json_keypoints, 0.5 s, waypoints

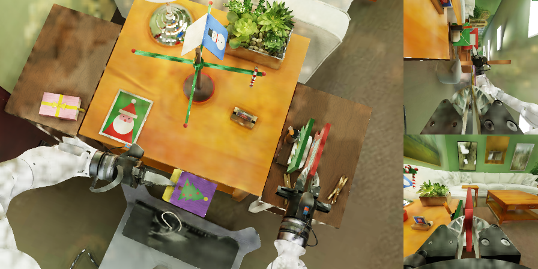R 491 -270 146, 97 4 -25, 4 -100 0, 12. L 310 72 139, 15 -99 0, 0 0 100, 2. Camera 224 -60 1336, 20 9 -98, 39 -92 0
{"right": {"points": [375.0, -274.3, 175.5, 490.7, -254.1, 146.1, 491.9, -285.9, 146.1]}, "left": {"points": [291.7, 190.8, 139.2, 309.6, 72.2, 150.1, 309.6, 72.2, 128.5]}}

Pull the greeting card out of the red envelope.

{"right": {"points": [375.0, -275.0, 163.1, 490.9, -260.5, 133.7, 491.7, -280.5, 133.7]}, "left": {"points": [291.6, 190.8, 139.3, 309.6, 72.1, 149.3, 309.6, 72.1, 129.3]}}
